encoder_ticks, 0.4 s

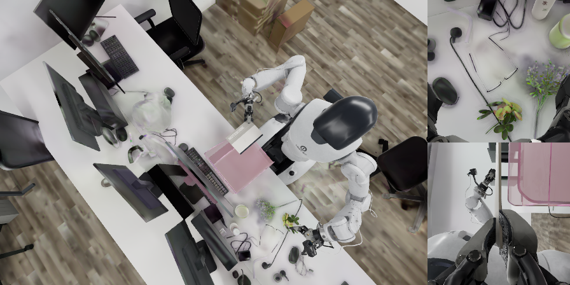R joints -157 -65 144 -125 60 -16 71, 187 -314 311, 67 74 1, 1 0 -100, 2. L joints 80 -50 -110 -124 36 -4 -75, 460 346 333, 77 -21 -60, -28 -96 -1, 120. Camera 621 -140 1532, -15 -17 -97, -76 65 0
264,1303,3685,629,2730,1862,2854,2,2964,1480,801,634,2458,2001,1197,120

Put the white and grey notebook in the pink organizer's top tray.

270,1288,3637,558,2673,1878,2832,0,2964,1480,801,634,2458,2001,1197,120
